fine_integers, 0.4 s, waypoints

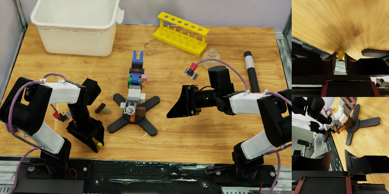R 174 -69 119, 13 93 -34, 62 -34 -71, 42. L 107 192 15, -8 -11 -99, 83 -56 0, 27. Camera -668 0 1199, 64 2 -77, 3 -100 0
17367,-6850,11943,-18786,-5641,-5734,4248,10698,19200,1471,27191,14378,-1862,2670

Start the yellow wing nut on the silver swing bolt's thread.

17368,-6850,11959,-18767,-5654,-5754,4264,10763,18653,7850,27366,13957,-1270,0
